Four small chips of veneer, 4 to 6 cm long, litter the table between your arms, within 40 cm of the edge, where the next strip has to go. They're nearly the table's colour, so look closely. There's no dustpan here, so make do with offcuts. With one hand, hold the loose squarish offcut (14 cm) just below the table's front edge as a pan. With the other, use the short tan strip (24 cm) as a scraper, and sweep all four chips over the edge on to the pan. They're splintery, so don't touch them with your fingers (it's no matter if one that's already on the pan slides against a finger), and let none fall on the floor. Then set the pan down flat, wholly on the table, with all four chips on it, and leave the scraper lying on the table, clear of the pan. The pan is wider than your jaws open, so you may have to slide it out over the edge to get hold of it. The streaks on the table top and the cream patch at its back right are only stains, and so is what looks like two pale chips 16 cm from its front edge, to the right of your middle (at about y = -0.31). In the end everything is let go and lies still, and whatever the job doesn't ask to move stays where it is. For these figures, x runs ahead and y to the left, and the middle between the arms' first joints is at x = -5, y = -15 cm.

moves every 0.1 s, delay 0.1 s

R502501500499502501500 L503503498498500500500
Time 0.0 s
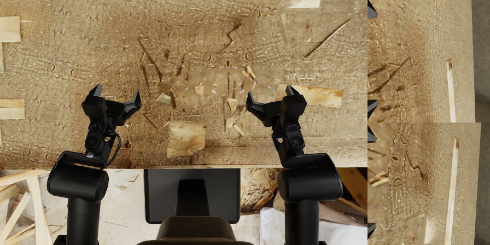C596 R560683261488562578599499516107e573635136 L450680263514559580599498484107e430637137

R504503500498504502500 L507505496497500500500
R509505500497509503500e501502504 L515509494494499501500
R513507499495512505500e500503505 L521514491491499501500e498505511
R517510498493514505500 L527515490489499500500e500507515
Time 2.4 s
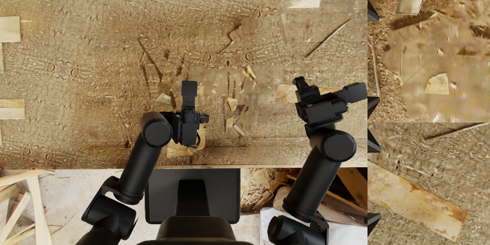C596 R597708255513597521534516407087e568645164 L500718236501600509600500495102e452647173

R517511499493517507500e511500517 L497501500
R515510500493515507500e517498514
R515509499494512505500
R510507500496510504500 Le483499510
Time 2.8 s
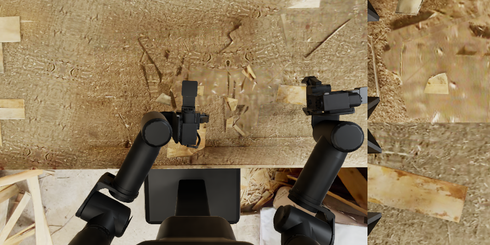C596 R604712254507599509511508401086e572645170 L500718236500600509600500494102e448647175

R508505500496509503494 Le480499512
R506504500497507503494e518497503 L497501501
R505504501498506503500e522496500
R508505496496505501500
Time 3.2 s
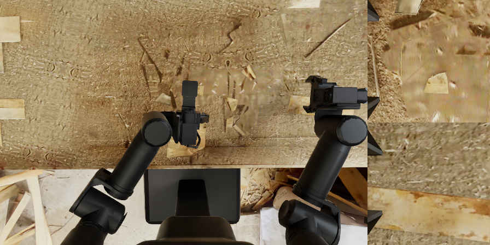C596 R607714254503600505498505400081e575644174 L500718236500600509600500494102e445647177

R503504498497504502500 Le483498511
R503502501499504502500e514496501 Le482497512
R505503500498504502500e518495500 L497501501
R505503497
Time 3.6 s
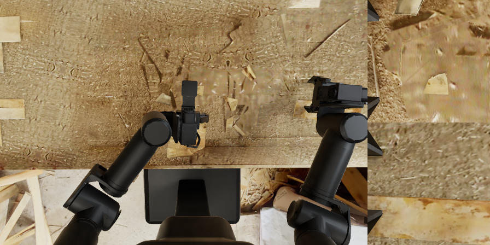C596 R609715254500600501491501400081e580643174 L500718236500600509600500494102e441646180

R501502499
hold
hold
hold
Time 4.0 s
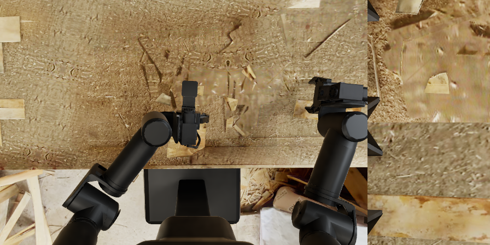C596 R610716253500600500491500400081e582642175 L500718236500600509600500494102e441646180

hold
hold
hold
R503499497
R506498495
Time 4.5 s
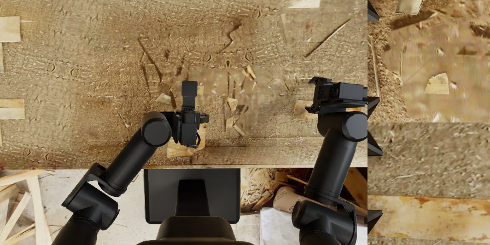C596 R610716253500600500491500400081e583642174 L500718236500600509600500494102e441646180

R514496488
R519494485e523492482
R523496481e528489480
R522499481
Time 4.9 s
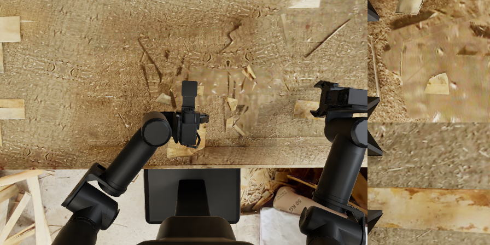C596 R615714249499600500490500400081e587641171 L500718236500600509600500494102e441646180

R517501484
R514500489
R512501491500501500500
R510502491e513493492
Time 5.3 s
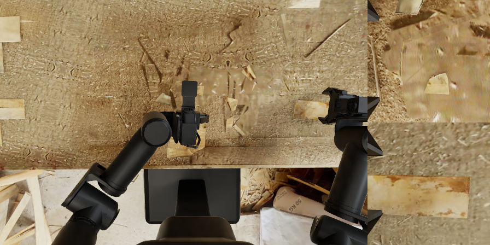C596 R621714244500600500491500400081e593638166 L500718236500600509600500494102e441646180

R508502493e514492492
R508502492
R504502495
R504502495
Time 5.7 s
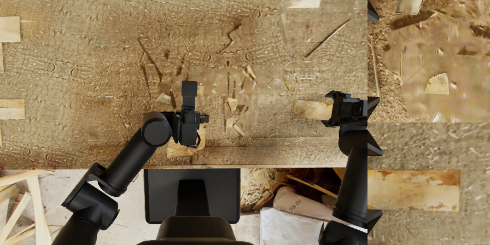C596 R624715241500600500490499401081e597636164 L500718236500600509600500494102e441646180

R505502496
R506502495e511493494
R504501497e510493495
R502501496
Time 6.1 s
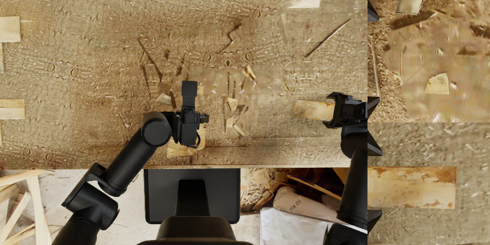C596 R626715240499600500489500401081e598635163 L500718236500600509600500494102e441646180

hold
hold
hold
hold
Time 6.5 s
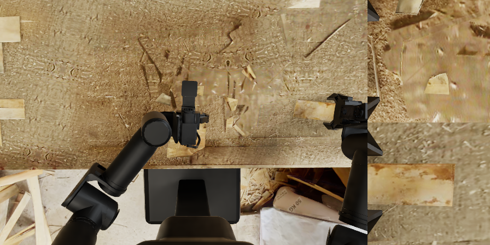C596 R626716239500600499490499401081e599634163 L500719236500600509600500494102e440646180

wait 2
R500501500 L501502499
R499503499 L501505499
R499505499 L501507499
R500506498 L501507499e493498507
R500504498e506496499 L501504500e491498509
R500503499e508495499 L499504500
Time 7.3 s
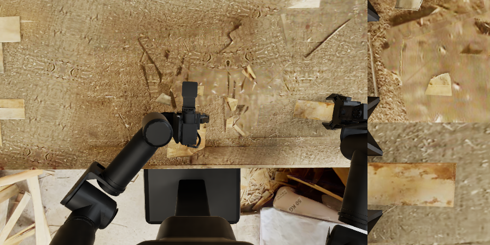C596 R626717239499600500490500401081e600634163 L500721235500600509600500495102e440646181

R501503499 L500504500
R500503500 L500504500
R500500500 L500500500
R500500500 L500500500
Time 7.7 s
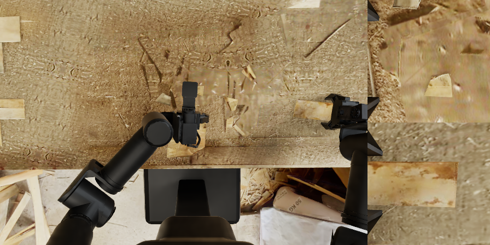C596 R626718239499600500490500401081e601633163 L500722236500600509600500494102e438645183

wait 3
R501501499 L500500498
R501502499 L499500495
R501503499500500500487 L497501488500496500500
R501502500500500499487 L494501483500493500500
R501501500500500499482 L493501477499492500500e486500480
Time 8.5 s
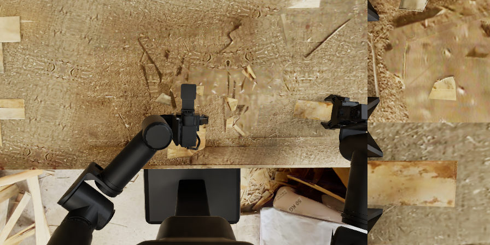C596 R626718239500600500490500401074e601633163 L499722233500600509600500498102e437646180

R500502498500500500488e507495499 L491501475499491500500e485499479
R499500497500500500483e508494497 L493501474500491500500
R498499496499499500486 L494501473500491499500
R494492492499500500486 L495501472499491499500
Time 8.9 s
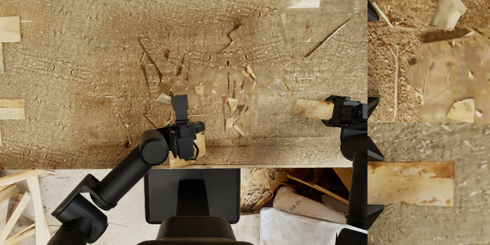C596 R626718239500600500490500401065e603632162 L496722225499600509599500511102e433646172

R500500500500500500486 L500500500500500500500
R500500500 L500500500500500500500
L503500512
R499497499 L503500508
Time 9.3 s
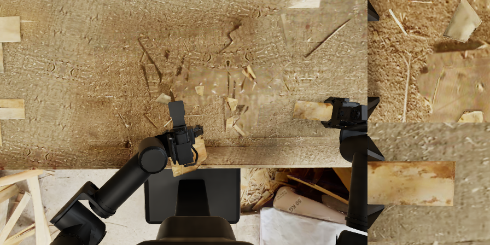C596 R626717238500600500490500401065e603631161 L495722222498600509599500516102e432645167

L502499503
L501500500
hold
R496499496499501500490 L501500498
R492499492 L501500496500498500500
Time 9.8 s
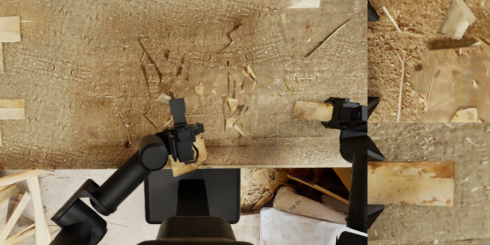C596 R625716238501600500490500401065e603631160 L496722224498600510599500516102e433645168

R484499485500503500490 L501500492499496500500
R479499479500504500490 L501500488499495499500
R474499476500504501490e492498473 L501499485500495499500
R475499476500504500490e493495473 L500500483500496500500
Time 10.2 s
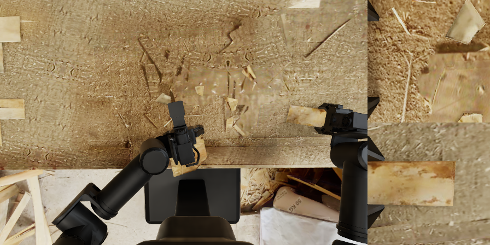C596 R619716232500600500485500401065e599632153 L496722221498600509598500521102e433645165

R474499475500504500490 L500500483499496500500e495498489
R473499475500504501490 L501500484499496500500e495498490
R473499475500504501490 L501494488
R474499475500504500490 L500487492500499499500
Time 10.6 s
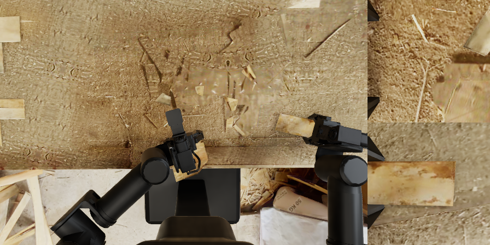C596 R609715223500600500478500402065e594631143 L496722215497600508596500527102e431644161

R473499474499504500490e491492477 L498482491502498495493
R473498475500504500490e494490478 L496481487504497491493
R473498476500503500490 L493485477505496487487
R473499475500504501490 L491488471507495484491
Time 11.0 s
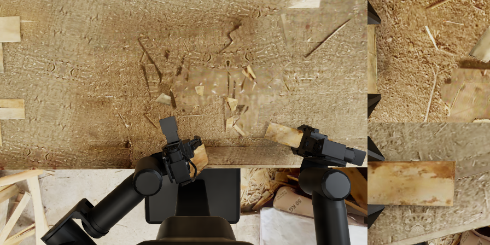C596 R599714213501600500472500404065e589629134 L495715210507599512595490530095e425641154

R473499475500504501490 L490491466506495483486
R473498475500504501490e495489482 L490491465506495483490
R473498475500504501490e499487484 L489491466506494484486
R473498475499503500490 L489491465506494484491
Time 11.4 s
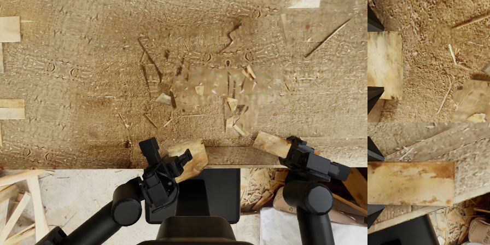C596 R588714204500600500466500406065e584625127 L492711199530592524586463534079e410629140

R473499475499504500490 L490491465506495484486
R472499476500504501490e494489486 L489491465505495484490
R476502479500503501490e501490491 L489491465505495484486e486466479
R480506481500502501490 L488493465505495484491e491470481
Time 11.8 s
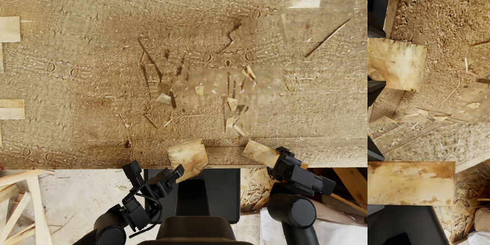C596 R578713195500600500460500408065e581622121 L489706187550579536571439535064e401615131

R487510488 L488494464505495484486
R492512492e506501503 L488495465506495484490
R497509497e512502507 L491500472507496485489
R499505500 L493505479507497485494
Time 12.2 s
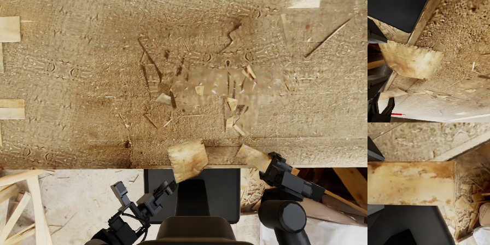C596 R574717190499600500458500409065e581620120 L485703175565560547550420532049e398607126

R500503501 L496511489509498485494
L498516496510499486500
Re510500505 L500518500511500486495
Re511500506 L500517501510500487500
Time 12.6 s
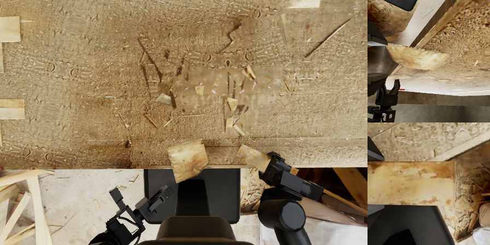C596 R573718190499600500458500409065e583620121 L484706171575536555529407521042e404612125

L500514501506500492500
L500511501505500494500
L501508501505500493500
L501509500505500494500
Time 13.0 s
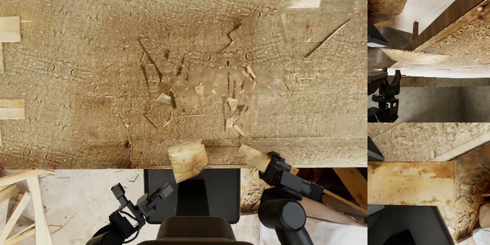C596 R573718191500600500458500409065e585620122 L484710171579520558516402512040e411620127

L501508501505500494500
Re508500504 L501506500503500496500
Re508500504 L501506501503500496500
L501505500504501494500
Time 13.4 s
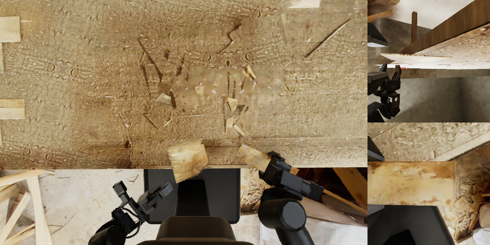C596 R573718191500600500458500409065e586620122 L484713171580510559508401506040e416626129

L501505501503501496500
L501503501
hold
hold
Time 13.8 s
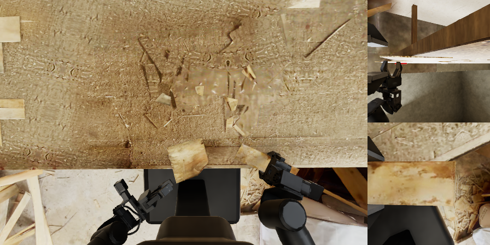C596 R574718191500600500459500409065e587620122 L484714171581505559504400503040e419629131

hold
hold
R500500499499500500509 L504501504501500499495
L508502508501500498495
R500498499500500500518 L515503514502500497491
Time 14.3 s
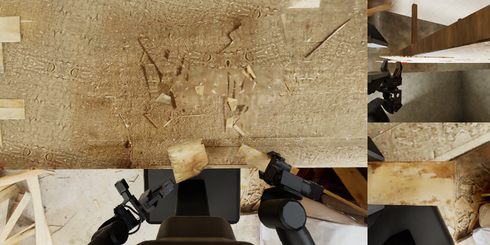C596 R574718191500600500459499409065e587620122 L485715172581504558503400502037e420630132

R500496499500500500517 L519504517502500497494
R501488499502499499512 L520503517502500498492
R501480499503498499500 L518501515501500499494
R504483493508495499494 L513501510500500500481
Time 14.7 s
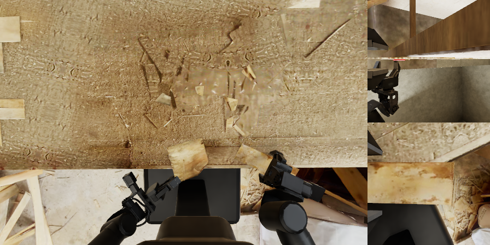C596 R574715190500600501459501409081e588618121 L492716177581500559500400499028e425634135

R507489490513493498494 L509499507500500500484
R509495482514492497490 L505499504500500500479
R509496482515491497493 L503499502500500499486
R509497481516490496489 L501498497500501499495
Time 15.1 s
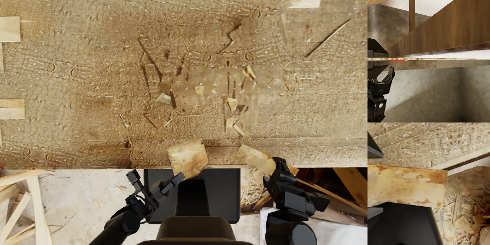C596 R576711188503598522469522407073e590606113 L495716180581500559500400499004e426635136

R510498480515490496493 L500498493
R510499478514491497489 L499498482500503500500
R511499480515491496493 L499497472500506500500
R510499480515490496489 L499499466499508501498
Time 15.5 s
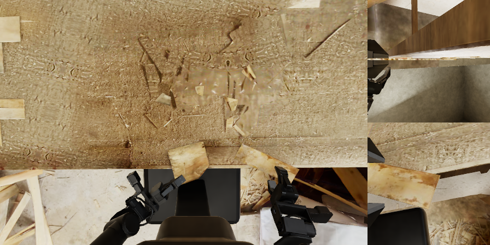C596 R579709183503589546483546413061e593593109 L496715175583499556499400499003e426634135

R509499481515490497493 L501501465499508501498
R510500483516491497489 L508501466500510500498
R509501484516492496493e496500498 L514501467500511500498
R506504486516494497493e490510498 L521502475500510500498
